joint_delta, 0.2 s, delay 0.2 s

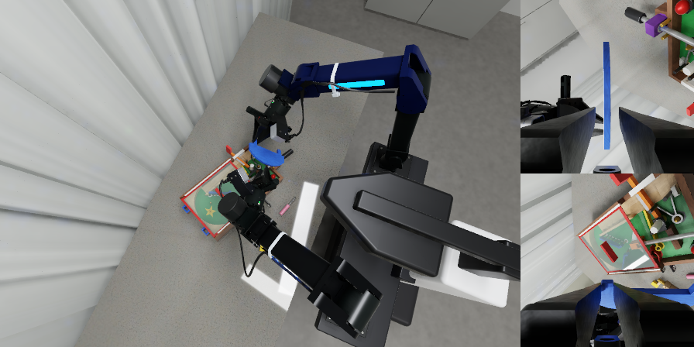R joints 3 109 81 -33 -45 -108, 437 -100 237, 28 75 -60, -74 -23 -63, 14. L joints -17 110 63 4 58 -15, 377 -18 222, 12 -92 -37, 53 37 -76, 23. Camera 303 190 962, 11 -26 -96, -92 -39 0

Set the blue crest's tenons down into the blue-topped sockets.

R501500501495484504486 L499504500499505500499
